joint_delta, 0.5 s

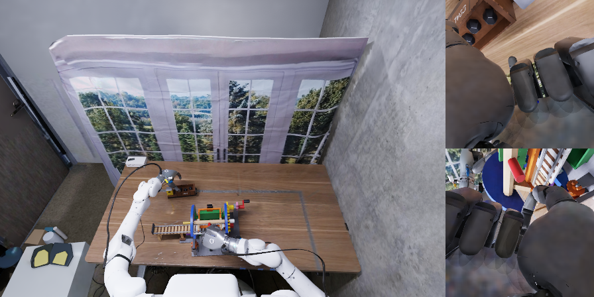R joints -63 -46 -16 -145 -88 38 11, 364 31 205, 72 13 -69, -26 -86 -43, 0, tips -62 -159 218, -63 -162 221, -35 -148 128, -15 -150 123, 1 -156 117. L joints 13 38 39 -63 36 -7 -25, 727 245 116, 2 -14 -99, 99 12 0, 80, tips -69 125 221, -69 220 221, -27 155 120, -5 155 118, 13 161 109. Camera -129 -55 1312, 70 1 -71, 1 -100 -1

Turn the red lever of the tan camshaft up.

R516510480533475500478500m500500500 L500500500500500501499502t500501500i500499500m500500500l500500500
